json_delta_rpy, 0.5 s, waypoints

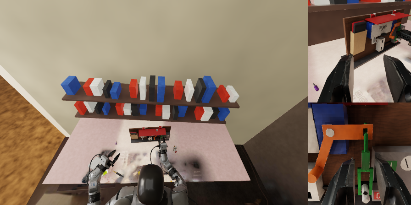R 411 -56 98, 98 13 16, 14 -99 -1, 23. L 235 263 179, 85 -52 -4, -52 -85 0, 36. Camera -69 12 1021, 70 1 -72, 4 -100 3

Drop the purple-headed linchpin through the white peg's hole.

{"right": {"position": {"x": -39.6, "y": -4.5, "z": 8.5}, "rotation": {"roll": -1.1, "pitch": 8.8, "yaw": 0.4}, "grip": 0.31}, "left": {"position": {"x": 0.2, "y": 0.0, "z": 0.1}, "rotation": {"roll": 0.0, "pitch": 0.1, "yaw": 0.0}, "grip": 0.46}}
